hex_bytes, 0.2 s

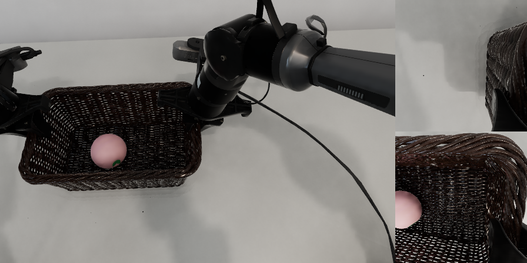R -29 489 299, -28 96 9, 96 28 2, 13. L -301 492 293, 26 96 4, 96 -27 2, 13. Camera 606, -4 87 50, 100 5 0

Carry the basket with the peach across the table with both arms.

7EF7F987A7FD80981BFFF8167BC8608007FB81CFFF
